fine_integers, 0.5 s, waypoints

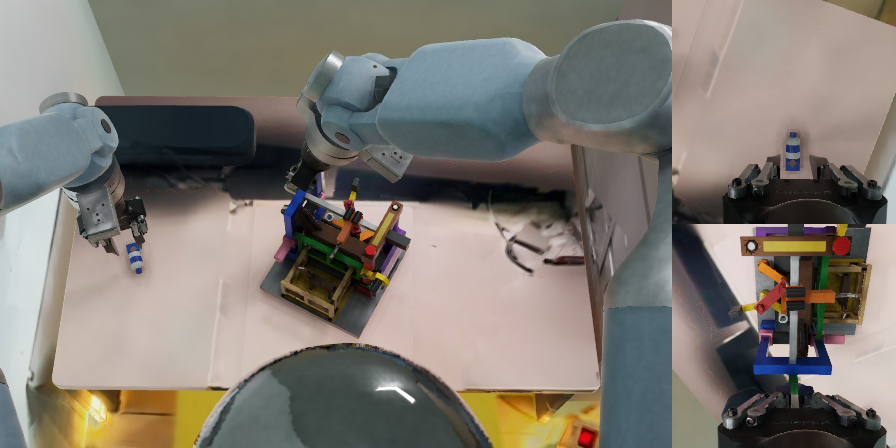R 575 1 169, 21 28 -94, -82 58 -1, 9. L 554 255 58, 0 -1 -100, -21 98 -1, 33. Camera 5 8 1215, 43 -5 -90, -11 -99 0
57545,52,16887,-12987,24960,2167,942,55359,25487,5808,3255,-31219,100,3276

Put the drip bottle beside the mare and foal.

57694,163,16525,-13000,24929,2155,0,55359,25492,5810,3262,-31218,105,3415
